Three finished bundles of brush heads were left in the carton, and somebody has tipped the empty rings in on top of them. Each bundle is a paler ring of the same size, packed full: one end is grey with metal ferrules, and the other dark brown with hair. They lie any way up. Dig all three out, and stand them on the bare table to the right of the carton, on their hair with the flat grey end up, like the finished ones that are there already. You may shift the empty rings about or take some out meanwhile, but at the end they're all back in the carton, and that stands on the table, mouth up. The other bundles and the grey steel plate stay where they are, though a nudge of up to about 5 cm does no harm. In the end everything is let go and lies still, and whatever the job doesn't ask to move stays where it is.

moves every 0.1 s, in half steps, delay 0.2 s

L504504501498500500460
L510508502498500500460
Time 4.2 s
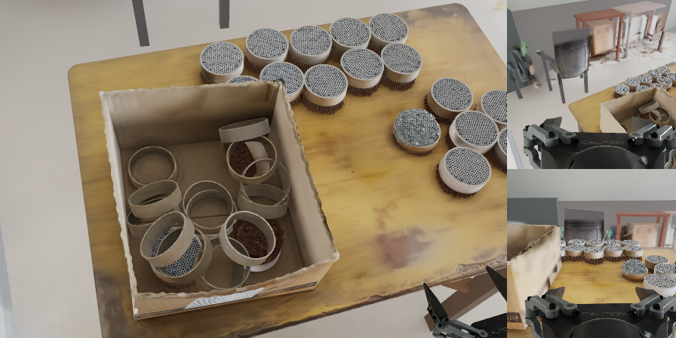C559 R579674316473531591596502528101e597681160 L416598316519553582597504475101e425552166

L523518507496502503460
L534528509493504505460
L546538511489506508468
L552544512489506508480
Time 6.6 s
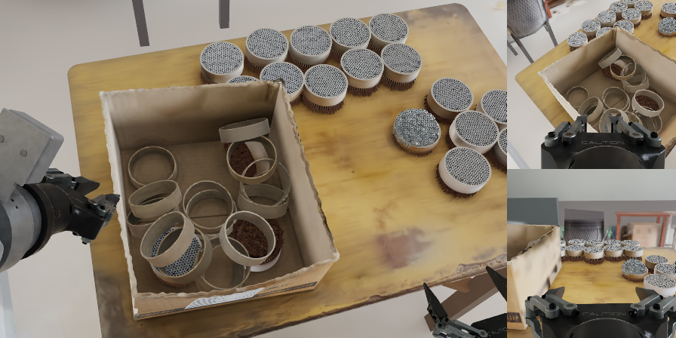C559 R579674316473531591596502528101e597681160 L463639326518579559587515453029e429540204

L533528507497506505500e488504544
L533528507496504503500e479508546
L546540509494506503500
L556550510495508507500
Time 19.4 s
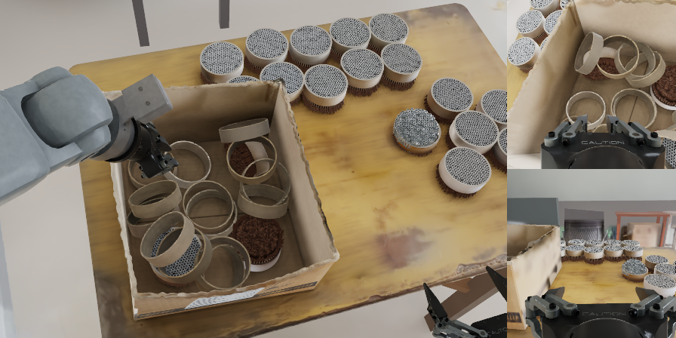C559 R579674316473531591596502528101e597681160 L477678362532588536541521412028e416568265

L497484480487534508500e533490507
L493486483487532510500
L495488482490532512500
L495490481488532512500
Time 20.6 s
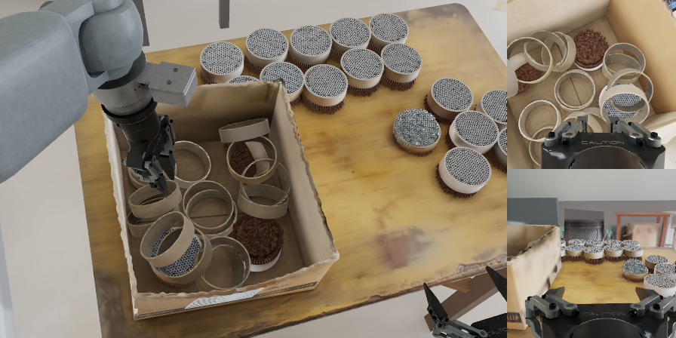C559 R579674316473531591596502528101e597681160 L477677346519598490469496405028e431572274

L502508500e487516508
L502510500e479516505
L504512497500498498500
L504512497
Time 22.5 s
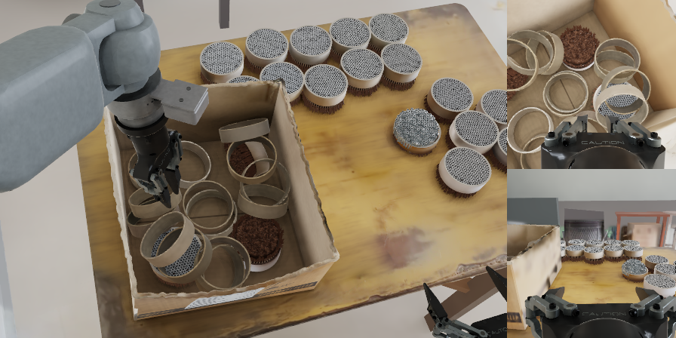C559 R579674316473531591596502528101e597681160 L478683344517598488465494406028e429577277

L497522496e482516505
L500522500e481518507
L506522497
L506516499
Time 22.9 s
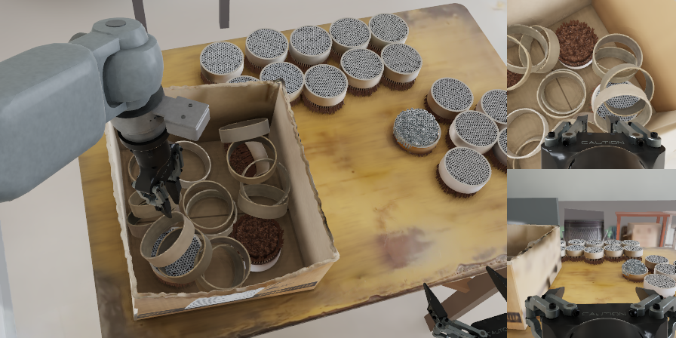C559 R579674316473531591596502528101e597681160 L477689343516598487466493406028e428579278

L502514502
L502516500
L502514500
L500512500e486514504
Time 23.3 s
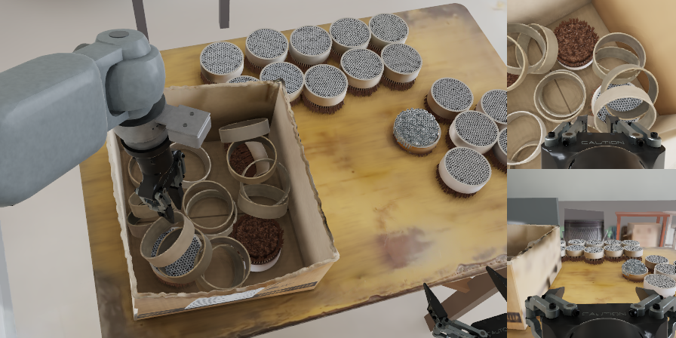C559 R579674316473531591596502528101e597681160 L478692342517598487466493406028e427581280

L500510502e484516504
L502506500
L502500500
hold
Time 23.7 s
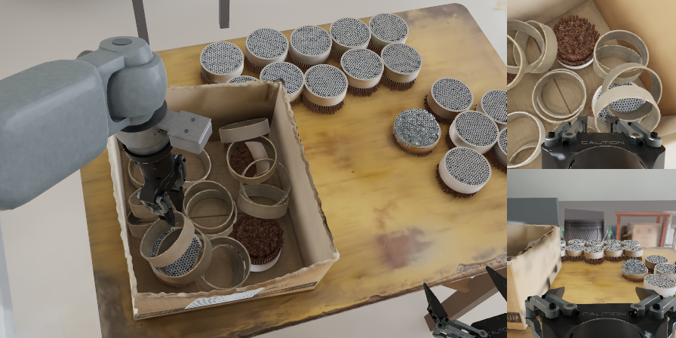C559 R579674316473531591596502528101e597681160 L479694342516598487465493406028e425583280

hold
L500500500500498500472
L500500500500498500472
L500500502500500498483
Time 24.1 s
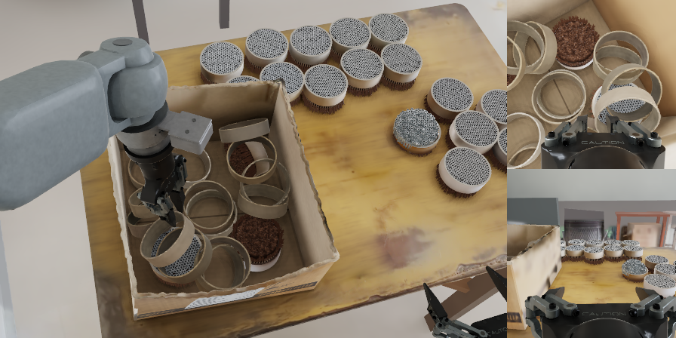C559 R579674316473531591596502528101e597681160 L479695342516598487466493406018e425583280

hold
hold
hold
hold
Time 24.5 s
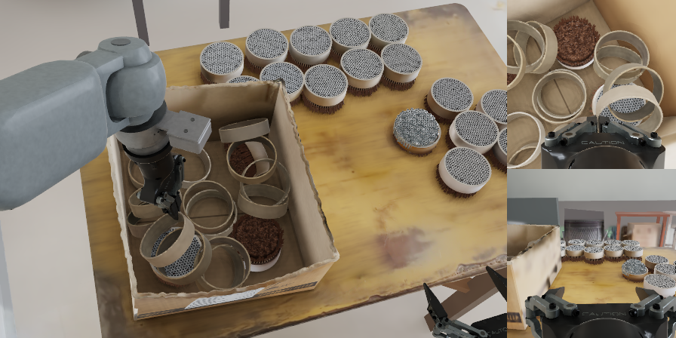C559 R579674316473531591596502528101e597681160 L479694342517598487466494406004e425583280

hold
L500492500
L498486502502500500497
L498466502
L498452498500498498497
L500452524509502505497
L496460557522508511497
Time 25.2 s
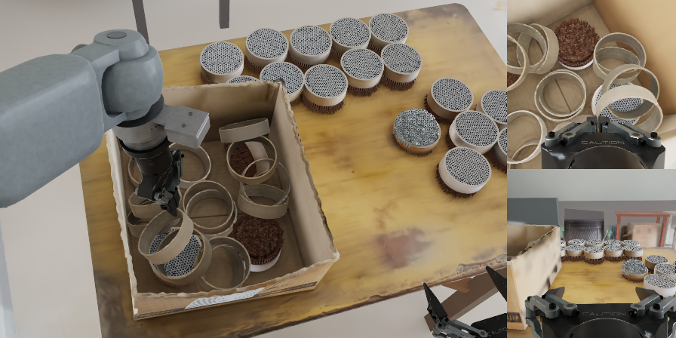C559 R579674316473531591596502528101e597681160 L478688342517598487466494406004e425581279

L498476571528514514497
L495490576531514516497
L494498543518508511497
L494500543518510511497
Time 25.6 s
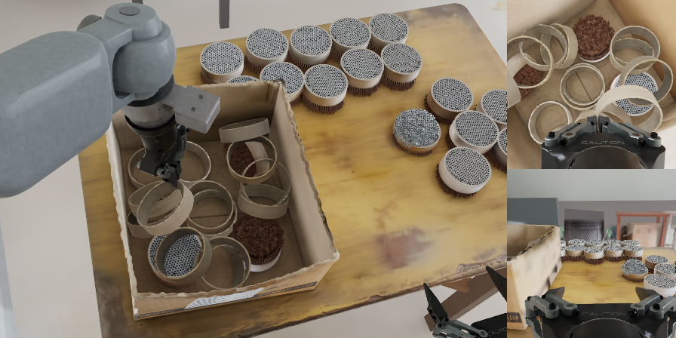C559 R579674316473531591596502528101e597681160 L478683356508600504459507409004e429578278

L485506565526516514497e505510509
L494504541516510510497e495516509
L495510537514510510497
L489512562524518515497
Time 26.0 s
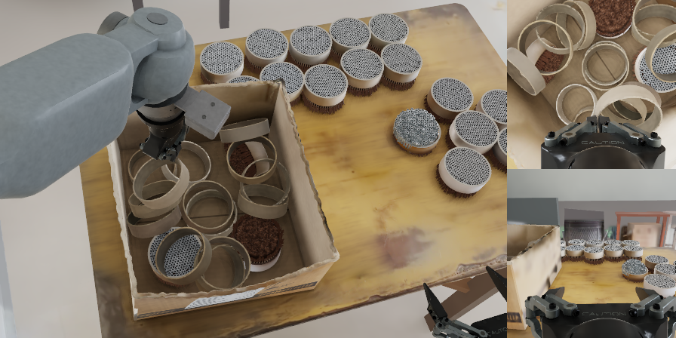C559 R579674316473531591596502528101e597681160 L476684365501599517451515414004e432578279

L494512539516512510497
L487520532512512512497
L481522549519518517497e500524514
L487520532512514512497e490528514
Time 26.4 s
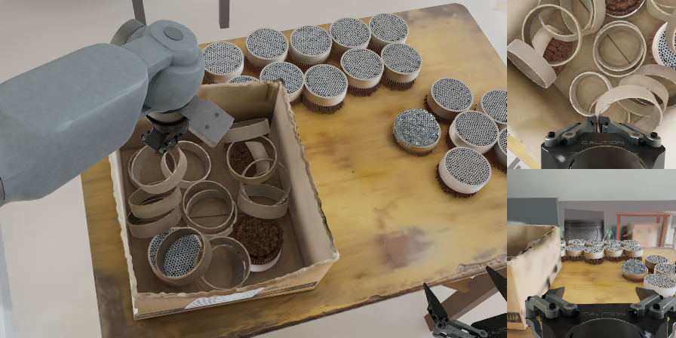C559 R579674316473531591596502528101e597681160 L474685375495595530441522422004e433580281

L495524519507508505497
L495524523507508507497
L494530517505508507497
L496522515505506505497e490524512
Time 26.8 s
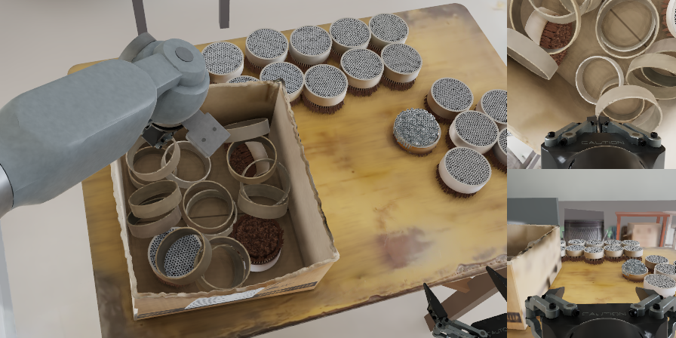C559 R579674316473531591596502528101e597681160 L472691381491592538434522429004e433584283

L495518507e481526509
L500518498
L502514498
L502514498500500498497
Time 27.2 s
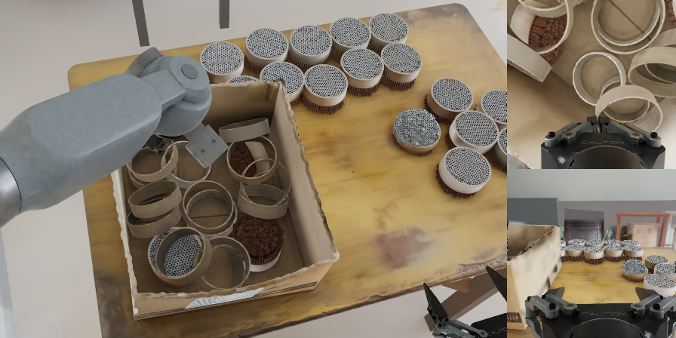C559 R579674316473531591596502528101e597681160 L471695382489591540431522431004e432589285

L502514498e485522506
L500512500e485524506
L502514500
L502506500
